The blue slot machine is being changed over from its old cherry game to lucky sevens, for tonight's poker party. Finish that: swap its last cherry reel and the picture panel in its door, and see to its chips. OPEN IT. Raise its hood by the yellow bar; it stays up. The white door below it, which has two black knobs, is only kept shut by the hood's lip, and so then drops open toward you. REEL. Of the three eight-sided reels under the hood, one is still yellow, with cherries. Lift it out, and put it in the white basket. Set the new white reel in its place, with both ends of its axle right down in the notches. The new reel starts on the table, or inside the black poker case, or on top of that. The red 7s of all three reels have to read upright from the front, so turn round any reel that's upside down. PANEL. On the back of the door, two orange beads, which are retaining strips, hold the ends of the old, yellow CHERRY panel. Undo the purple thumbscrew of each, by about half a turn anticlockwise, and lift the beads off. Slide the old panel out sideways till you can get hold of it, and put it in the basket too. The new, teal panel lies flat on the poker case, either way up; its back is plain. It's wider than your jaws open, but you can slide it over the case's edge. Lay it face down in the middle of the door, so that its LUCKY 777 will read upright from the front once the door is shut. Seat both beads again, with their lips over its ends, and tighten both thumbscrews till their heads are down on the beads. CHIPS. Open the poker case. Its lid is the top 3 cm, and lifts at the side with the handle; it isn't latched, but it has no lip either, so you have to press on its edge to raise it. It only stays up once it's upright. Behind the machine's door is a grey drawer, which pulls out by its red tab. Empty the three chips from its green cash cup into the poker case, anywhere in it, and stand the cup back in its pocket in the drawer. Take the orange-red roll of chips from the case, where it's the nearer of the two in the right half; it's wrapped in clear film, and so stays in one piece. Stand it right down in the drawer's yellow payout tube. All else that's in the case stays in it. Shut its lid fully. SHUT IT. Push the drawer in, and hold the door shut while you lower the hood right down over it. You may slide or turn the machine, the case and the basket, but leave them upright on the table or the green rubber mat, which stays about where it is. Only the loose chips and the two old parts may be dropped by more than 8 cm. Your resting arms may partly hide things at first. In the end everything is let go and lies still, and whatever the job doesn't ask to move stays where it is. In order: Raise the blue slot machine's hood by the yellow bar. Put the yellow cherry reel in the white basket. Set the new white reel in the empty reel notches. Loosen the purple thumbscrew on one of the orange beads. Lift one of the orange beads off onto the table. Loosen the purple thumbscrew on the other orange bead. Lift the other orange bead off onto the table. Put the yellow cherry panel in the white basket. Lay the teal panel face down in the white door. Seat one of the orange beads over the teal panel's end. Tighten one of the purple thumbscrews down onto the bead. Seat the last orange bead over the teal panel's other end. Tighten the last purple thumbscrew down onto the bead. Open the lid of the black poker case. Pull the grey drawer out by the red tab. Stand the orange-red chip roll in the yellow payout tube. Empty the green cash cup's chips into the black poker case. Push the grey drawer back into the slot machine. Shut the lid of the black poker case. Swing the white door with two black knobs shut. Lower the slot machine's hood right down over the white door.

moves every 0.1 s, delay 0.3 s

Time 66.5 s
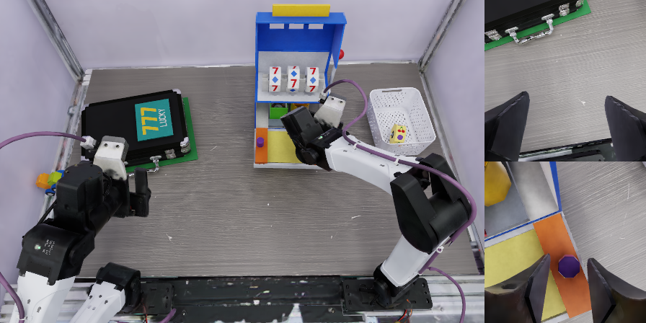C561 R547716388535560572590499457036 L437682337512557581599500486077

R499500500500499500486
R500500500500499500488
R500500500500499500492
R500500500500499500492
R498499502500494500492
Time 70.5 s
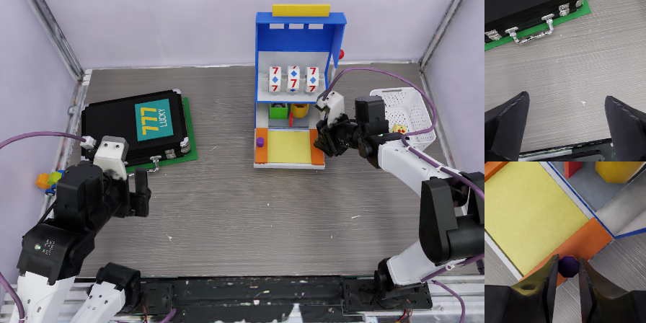C561 R544715386443560556570500571020 L437682337512557581599500486077

hold
R499501500500500500528
R499501500500500500528
R499501500500500500524
R499496501
R499495501
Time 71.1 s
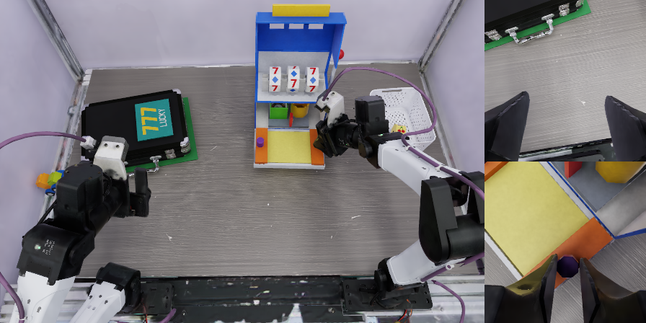C561 R544716386443560555570500572034 L437682337512557581599500486077

R499495501
R500495501
R506494505501517501500
R512493510501533502500
R515495507500546502500
R516500501498553502500
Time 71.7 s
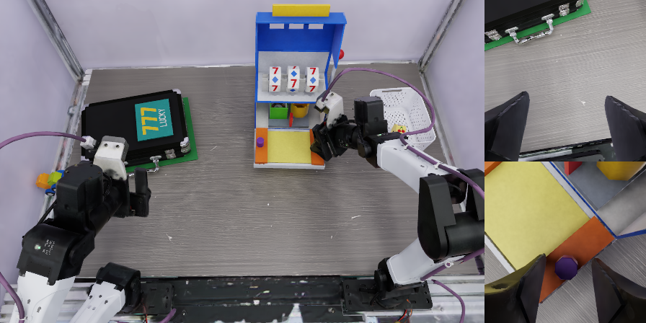C561 R544717387443561556570501571046 L437682337512557581599500486077

R514506496496553501500
R515508494494552500500
R513509493494545499500
R512509493493539499500
R509505498495530499500
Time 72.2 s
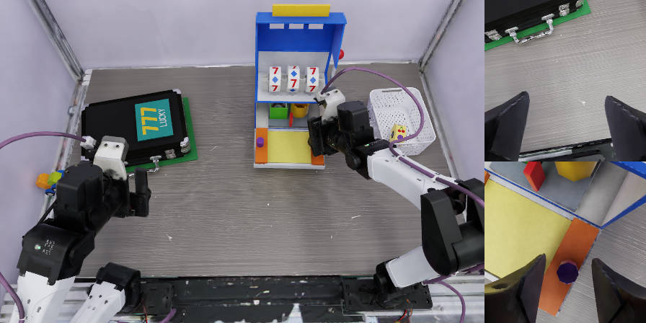C561 R544714389468560573592501540046 L437682337512557581599500486077

R506505499496523498500
R506509499497515498500
R505511499498509498500
R506515498498506497500
R506517497498505497500
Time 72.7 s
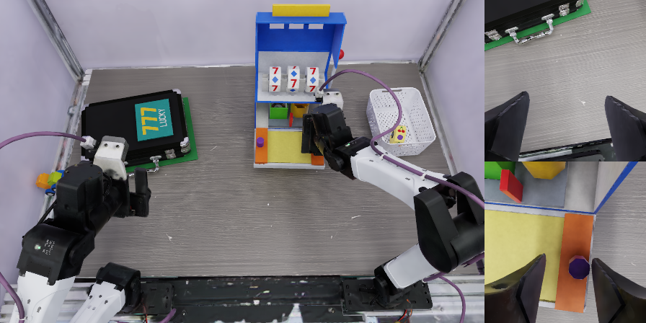C561 R543714388496563577600503503046 L437682337512557581599500486077

R506515497498505497500
R506513496498505497500
R507512496498504497500
R506512496499504497500
R506512496498504497500
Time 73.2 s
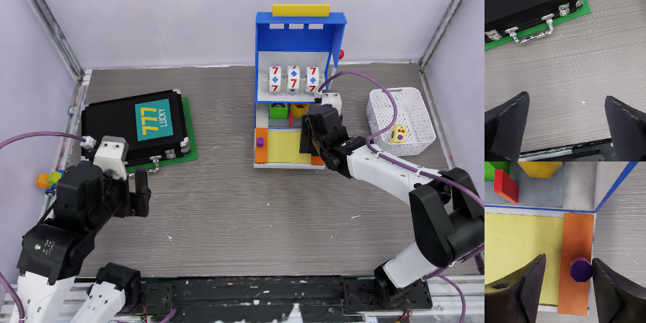C561 R543716389498564577600503500046 L437682337512557581599500486077

R506512495498504497500
R506512495498504497500
R505509495498503498500
R503504497
R502501499
hold
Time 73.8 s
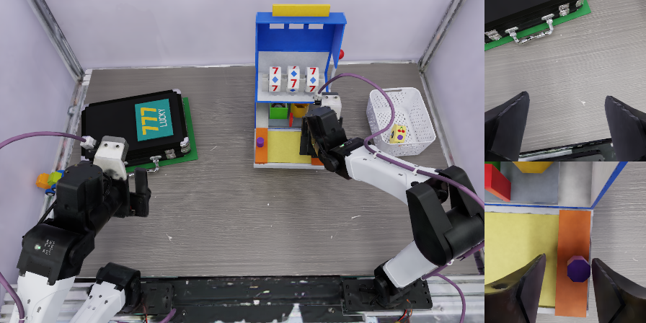C561 R544718388502565576600501497046 L437682337512557581599500486077

hold
hold
R500500499500499500492
R500500499500499500492
R500500499500499500484
R499499500500499500484
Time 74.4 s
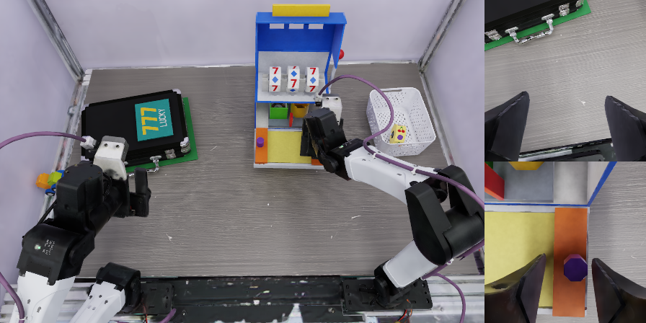C561 R545719388503565576600500496046 L437682337512557581599500486077

R499498501500499500484
R499498501500499500484
R499498501500499500492
R499498501500500500492
R500494498499499500492
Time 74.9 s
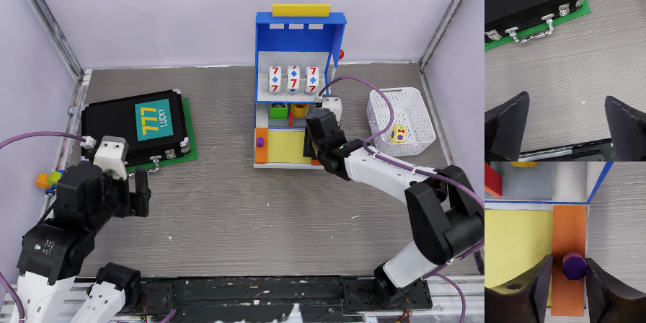C561 R545720388503565576600500496032 L437682337512557581599500486077

R501489496498499499490
R501480496
R502471496
R502468493499500500490
R503468491501501500490
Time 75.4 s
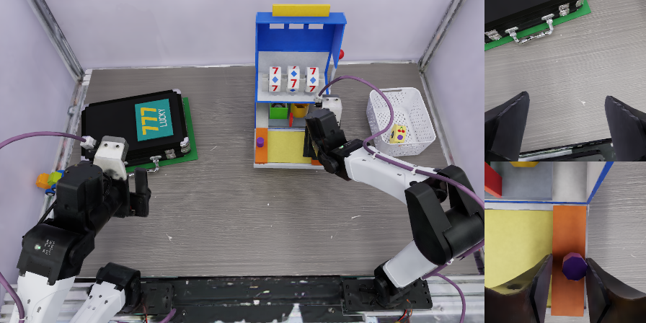C561 R545719387504566575600500496032 L437682337512557581599500486077

R505475477502502501490
R506482464502503501490
R510488446502504501490
R515497434500505499490
R515502437500505499490
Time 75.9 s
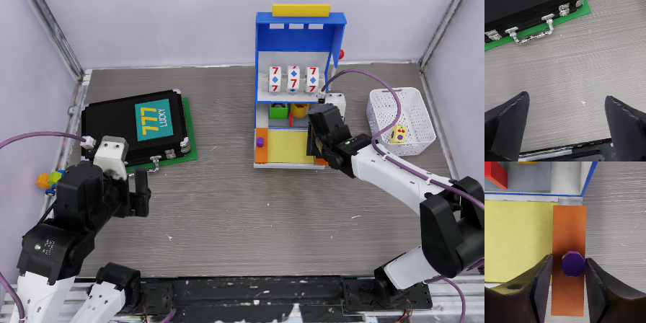C561 R546713384504568574600498497032 L437682337512557581599500486077

R513503446501505500490
R509508464502504501490
R505512476503504501490
R502523491504504502490
R498531500505503503490
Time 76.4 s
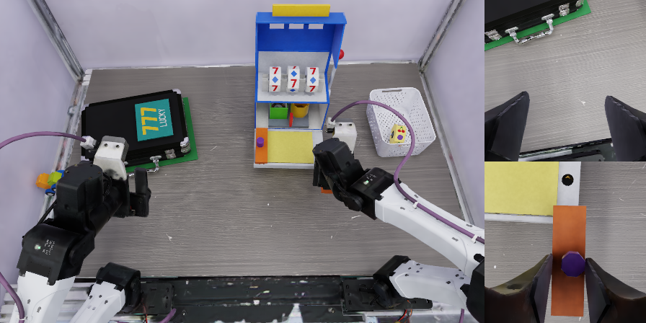C561 R547709360500565576600501499032 L437682337512557581599500486077

R498540506506504504490
R496542509506503504490
R496538509506503503490
R496530509505503503490
R497519508505503502490
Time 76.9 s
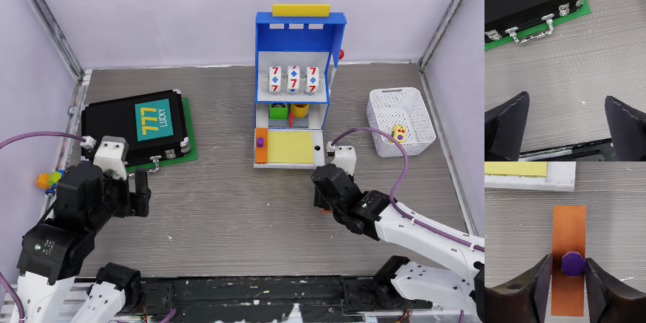C561 R548721354500566575600501499032 L437682337512557581599500486077

R500515506504503501490
R501507505504503501490
R501502504504503501490
R500498505504503501490
R501499504503503501490
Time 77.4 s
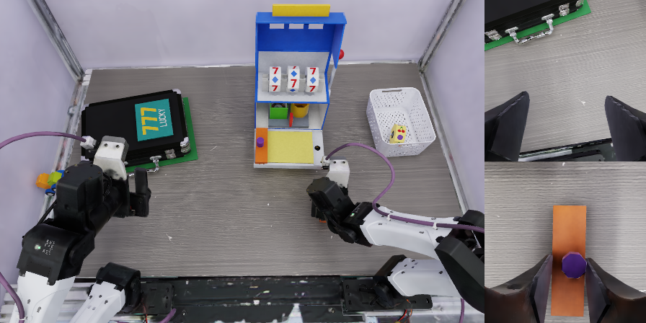C561 R549737353502568574600499499032 L437682337512557581599500486077

R502499503502503500490
R502500502502503500490
R502500502
R502500501
R501500501501501500516
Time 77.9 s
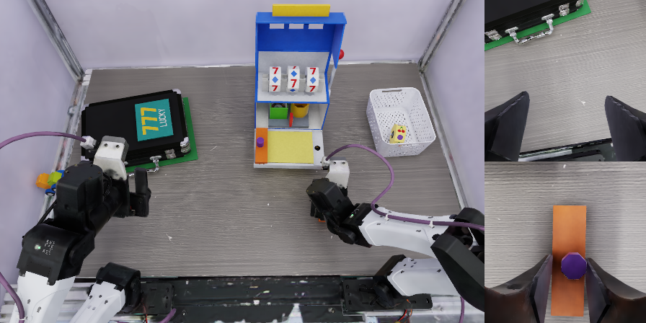C561 R548737354502566575600500498032 L437682337512557581599500486077

R501500500501500500516
R500500500500500500513
hold
hold
hold
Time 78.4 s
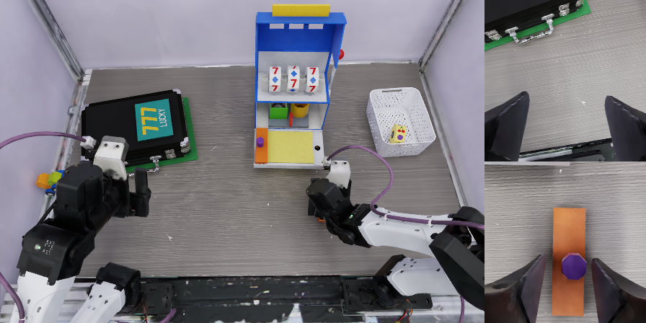C561 R549737355503565576600500496047 L437682337512557581599500486077

hold
R505492492497500497500
R510484485494500495500
R507470486495500496500
R502458493499501499500
R497460499501500501500
R497468500501500501500
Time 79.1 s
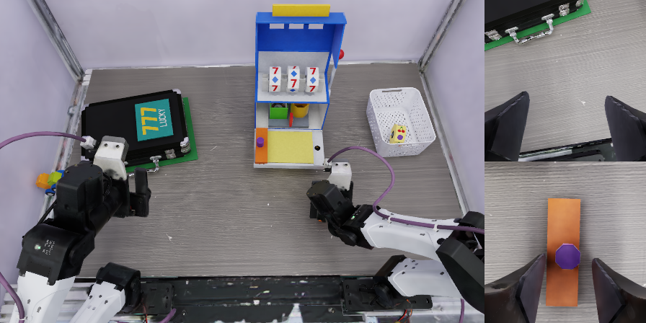C561 R550735352504567574600498496047 L437682337512557581599500486077

R499481500
R500488500
R500491500
R499491501
R498490503
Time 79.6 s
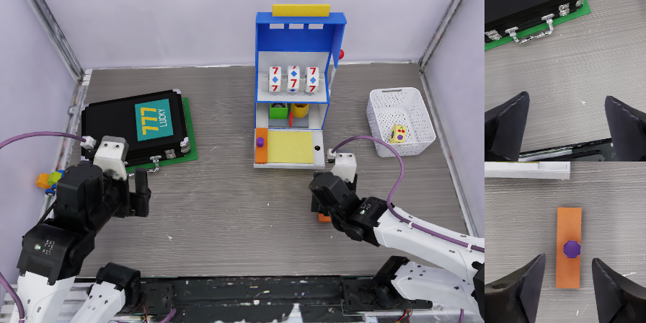C561 R549724352502565576600500497047 L437682337512557581599500486077

R497490503
R497490504
R499494502
R500497501
hold
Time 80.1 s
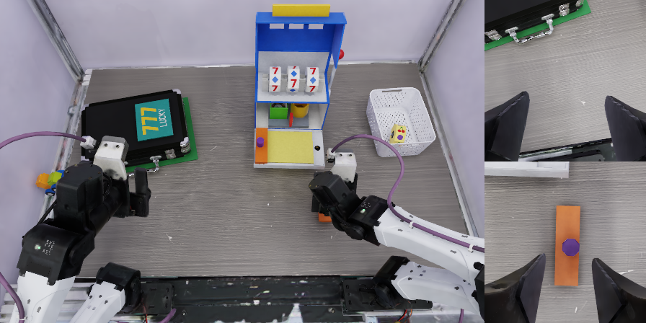C561 R549723352503566575600499497047 L437682337512557581599500486077

hold
hold
hold
R510495492497493497500 L515500510501510501495
R520489484494485494500 L531500519503520502494
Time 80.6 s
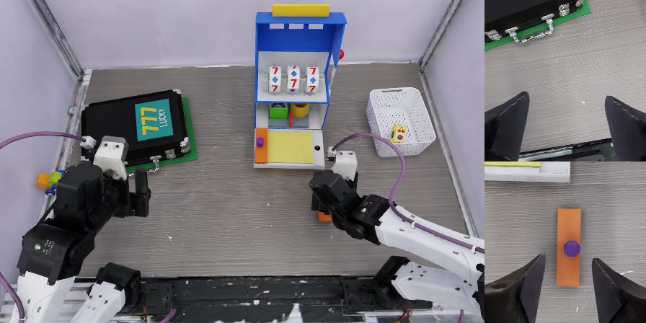C561 R549722352503565576600500497047 L437682337512557581599500486077

R530472478494477495500 L552506532502532504485
R536462475495471497500 L566513542501541505489
R535454475498468499500 L573520546499544506482
R530452474499464500500 L574522546499546505489
R526453477501466499500 L575519543501546503481
R523456481502468500500 L576512542503547500488
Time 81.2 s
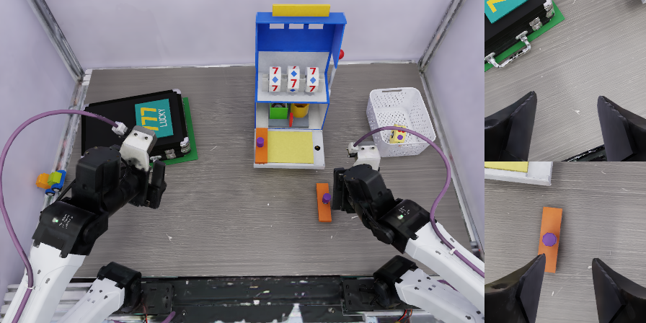C561 R557712349496564577600500506047 L447683344527559576593503464062

R518462485502473501500 L577502543507546495491
R514466490503477502500 L578496544509546491500
R508477495501482503500 L577499542508545488500
R507484499501488503500 L575504539506545488500
R499491500502490503500 L569507534504541488500
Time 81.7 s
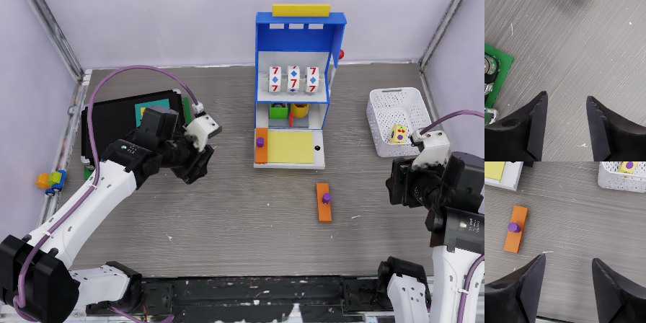C561 R582686344489559580599497516047 L474701362556571542559501419040

R493495501503491503500 L563506529503538488500
R489498501503491503500 L553503522502532490500
R490498502503492503500 L544501515500527491500
R492498503503493503500 L533500508499520493500
R492497503503494503500 L525499504498515495500
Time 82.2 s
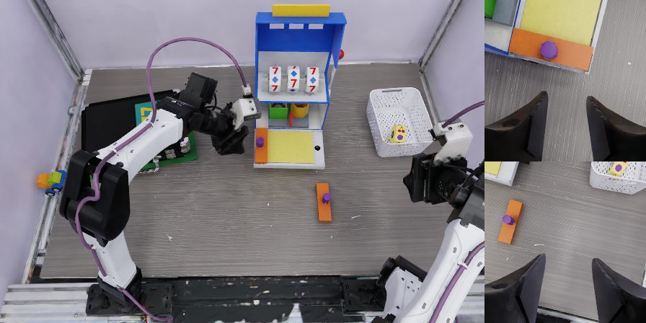C561 R587681343485560578598497521047 L497707380574566516521500402040

R493497503503495503500 L515497497497510496500
R494498503502496503500 L509495493497507497500
R496499502501497503500 L505495489496505497500
R498500501 L504494489497504497500
L505494490497504497500
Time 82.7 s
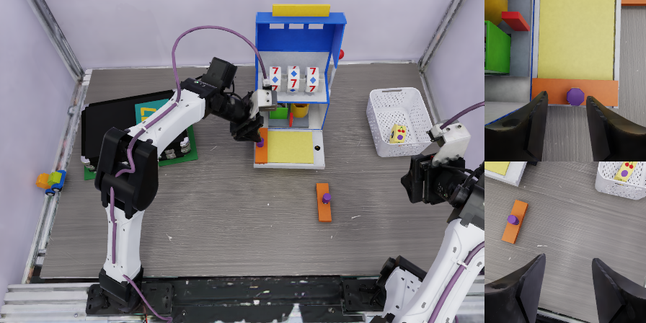C561 R586681343480559578597498526047 L510710390579561502500503400040

L505494490497504497500
L504494491497504497500
L503495494498502498500
L502496498
hold
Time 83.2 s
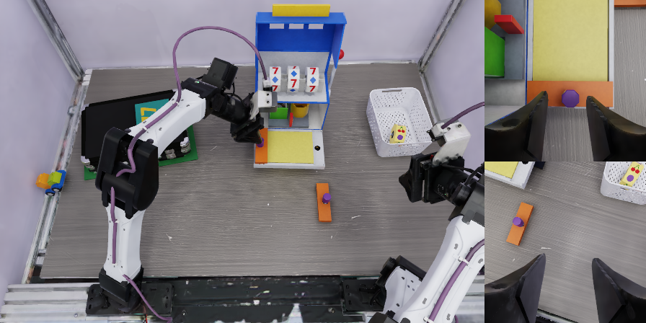C561 R585681343477558578596500528047 L510710388580560499498501400040

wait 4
L500505503501500500500
L499511505502499499500
L498518506
L497525505
L495530502499499501500
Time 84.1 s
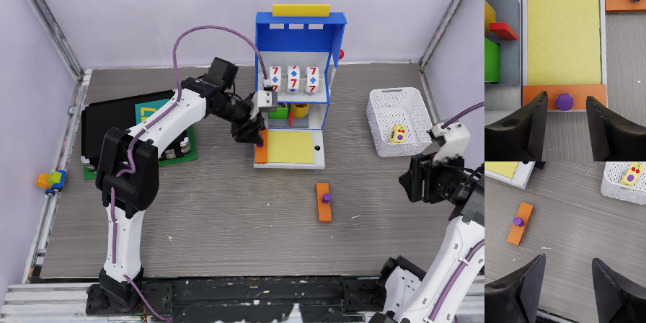C561 R585681343477558578596500528047 L511709387581559496496500400040

L494530500497499502500
L495524501
L495521500
L495518499
L495516499
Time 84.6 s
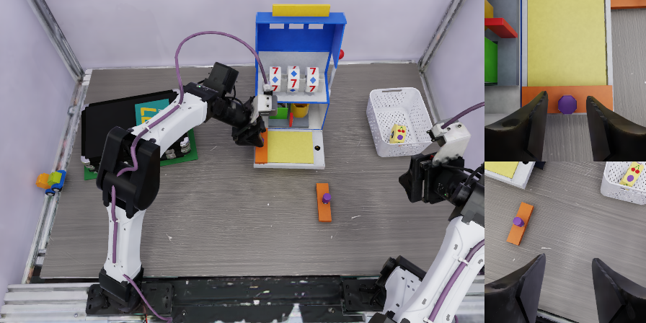C561 R585681343477558578596500528047 L511713387581559497496501400040

L495515499
L495515500
L496513500
L497509502
L497504502
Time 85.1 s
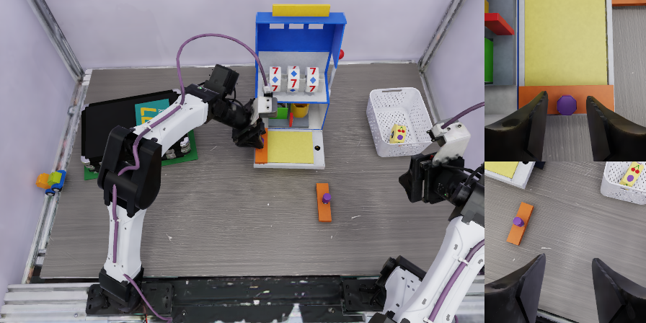C561 R585681343477558578596500528047 L511715387581559497496500400040

L498500502
hold
hold
hold
hold
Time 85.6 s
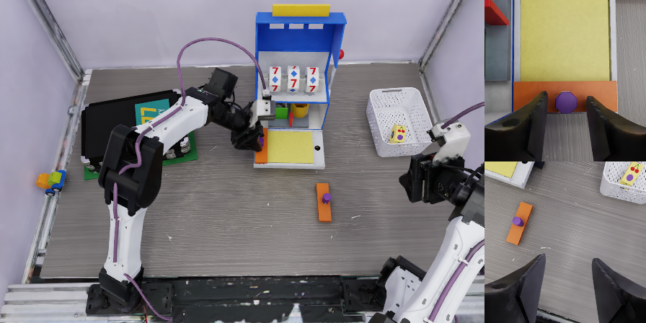C561 R585681343477558578596500528047 L510718387580559496496499400040

L500499499500500500492
L500499499500500500492
L500499499500500500484
L500499500501500500484
L500498500501500500484
L500498500501500500486
L500498500500500500487
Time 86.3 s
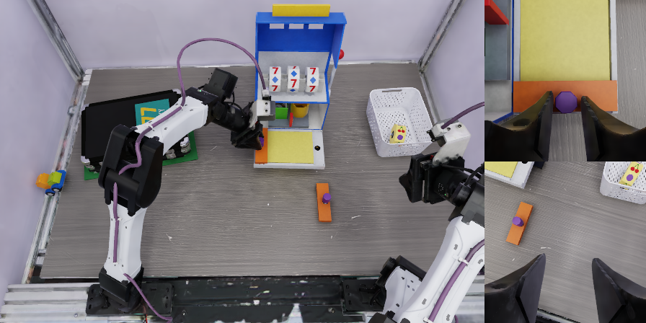C561 R585681343477558578596500528047 L510718387580560496496499400025

L500498500500500500492
L500498500500500500492
L502497503501494499492
L503496506501488499490
L503496507501485499490
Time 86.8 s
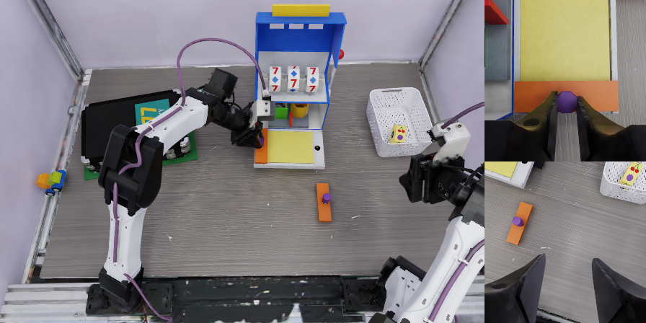C561 R585681343477558578596500528047 L510718387580559496496499400019

L501496508500483500490
L501496509500482501490
L501496509501482501490
L500496509501481502490
L500496510502480501490
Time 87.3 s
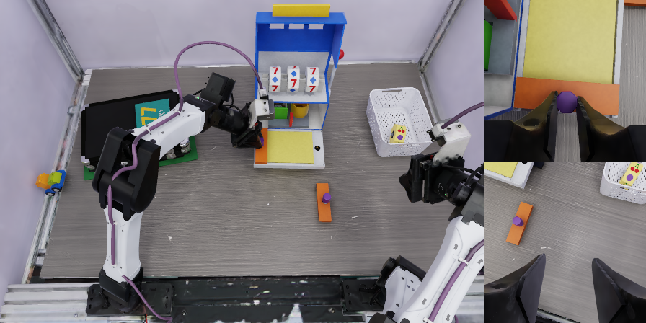C561 R585681343477558578596500528047 L510718387582558503505498400019

L499496510501478501490
L499496511501476501490
L498496512501474501490
L497496513501471501490
L495496514501467500490
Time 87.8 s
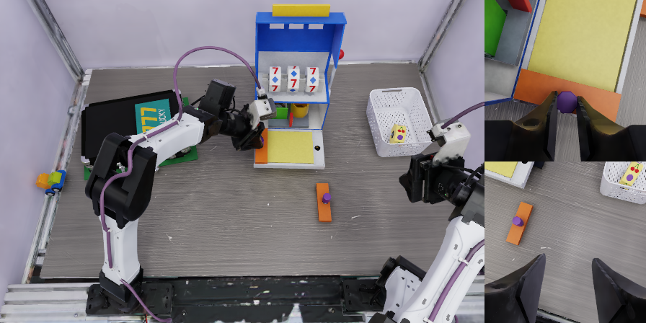C561 R585681343477558578596500528047 L510718388579558519525498403020

L493496514501463500490
L491497514501460500490
L490497513501458500490
L488498512501456500490
L487499511500455500490
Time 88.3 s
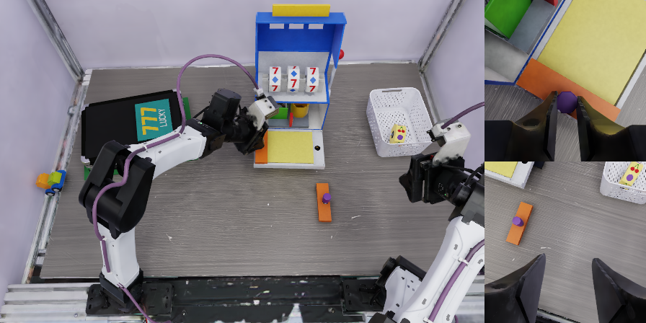C561 R585681343477558578596500528047 L509718388569559541551498414020

L486499509500456500490
L485500507500456500490
L485500505501458500490
L486501504500459500490
L488501503500463501490
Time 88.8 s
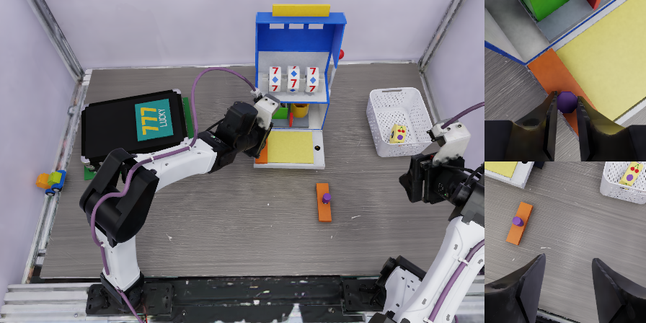C561 R585681343477558578596500528047 L509718389546560565582499443020

L489502502499466502490
L490502501499470503490
L491502500499473503490
L491501500500475503490
L492501499500477503490
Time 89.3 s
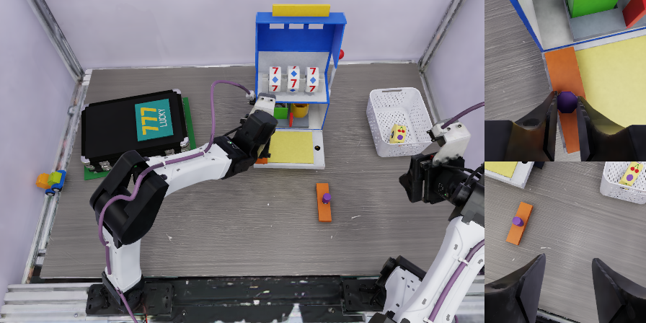C561 R585681343477558578596500528047 L507718389519559578597498477020

L492501499501479503490
L492501499501480504490
L492501499501481504490
L493501498501481504490
L496500500501484503490
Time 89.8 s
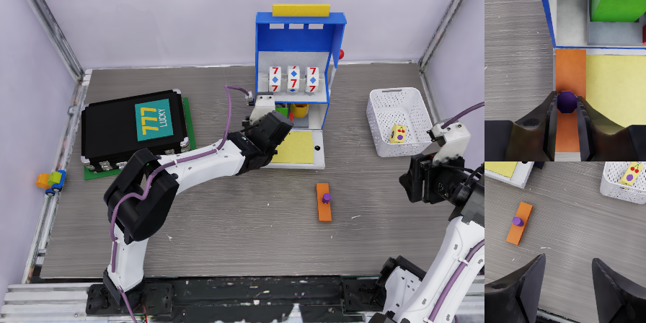C561 R585681343477558578596500528047 L507718389503560580600498498020

L499499501502486503490
L499499501502490503490
L499499501502492503490
L499499501503494502490
L499499501503495503490
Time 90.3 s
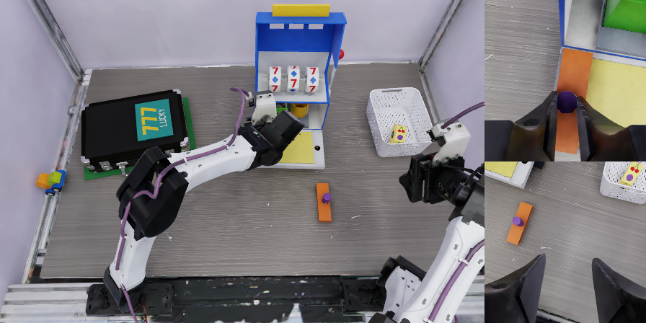C561 R585681343477558578596500528047 L506718389489561578599499515019

L499499501503496503490
L499499501503496503490
L499499501502497503490
L499499501502498502490
hold
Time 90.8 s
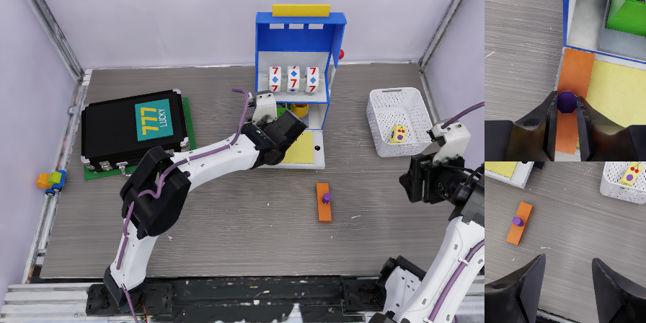C561 R585681343477558578596500528047 L506718389486561578598499518020

L499499501
hold
hold
L499499501500500500526
L499499501500500500526
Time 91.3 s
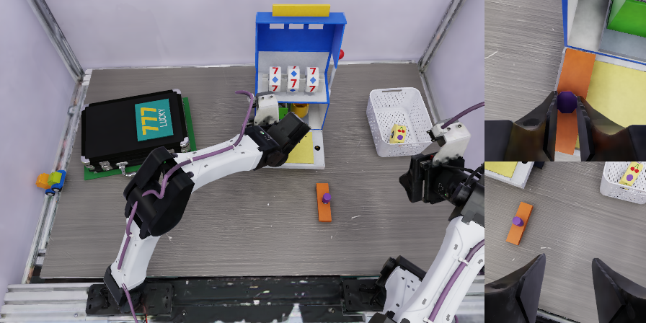C561 R585681343477558578596500528047 L507718389483559579598501521020

L499499501500500500522
hold
hold
hold
hold
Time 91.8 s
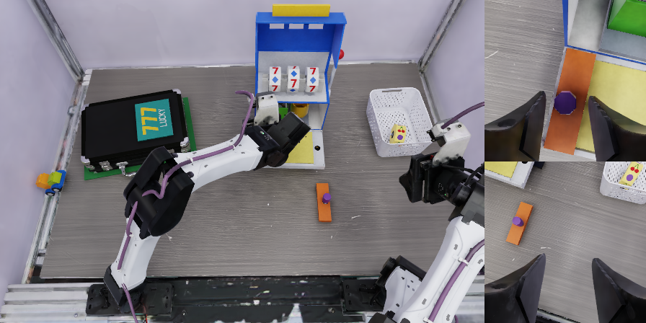C561 R585681343477558578596500528047 L506718389483559579598501521044

L506493502500506500500
L512488503500513499500
L517485504502529499500
L522483504503542497500
L518485499504552497500
L518479500505557494500
L519479498505559493500
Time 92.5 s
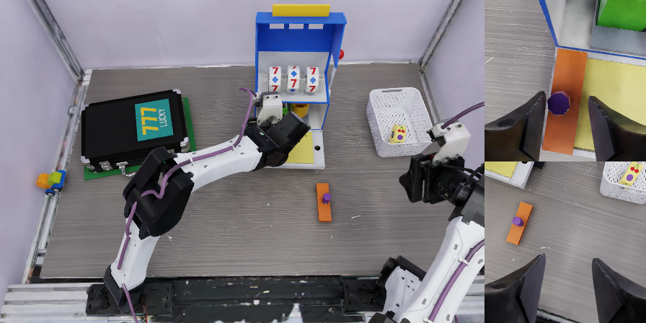C561 R585681343477558578596500528047 L508719389491560579600504508044

L520482493505561493500
L517487488504561495500
L514491483504561496500
L511493481503560496500
L509495478502560496500
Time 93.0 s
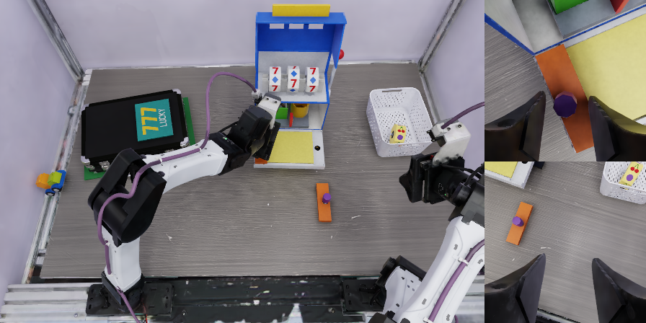C561 R585681343477558578596500528047 L508719389536563569588502452045

L508495479501555495500
L508495482500550495500
L510494490500538495500
L509494495500527495500
L508493493500518495500
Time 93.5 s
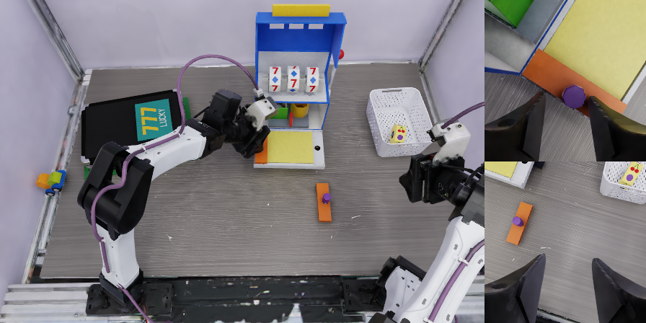C561 R585681343477558578596500528047 L507719389568563538547502412045

L507493491499513495500
L506493490499509495500
L507493492498508494500
L507493493499507494500
L507493493498506494500
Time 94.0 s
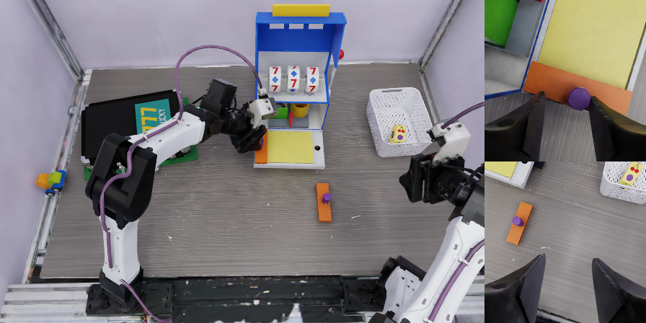C561 R585681343477558578596500528047 L508719390575563522527502404045

L506494495499505495500
L505495496499504496500
L504496497500503497500
L503497499
hold
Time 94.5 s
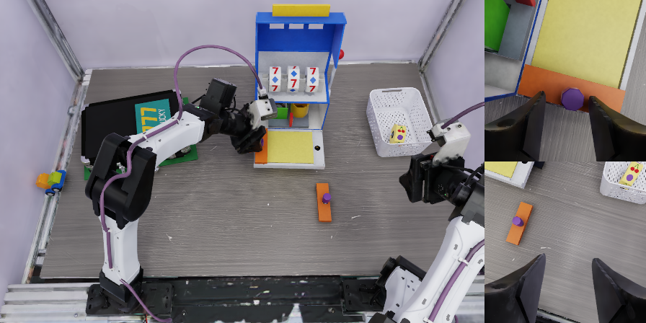C561 R585681343477558578596500528047 L509718388577561518523500403045

hold
hold
hold
hold
hold
